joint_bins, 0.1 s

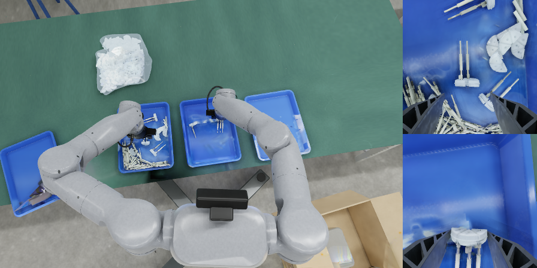R joints -18 -89 -32 -39 152 35 -38, 516 -30 17, 14 0 -99, 2 -100 0, 38. L joints 13 -28 20 -90 -131 48 39, 376 315 79, 0 0 -100, -1 -100 0, 51. Camera -2 44 1268, 33 1 -94, 4 -100 0

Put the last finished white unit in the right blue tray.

131 130 129 122 130 127 125 104 128 128 128 128 128 128 128 161
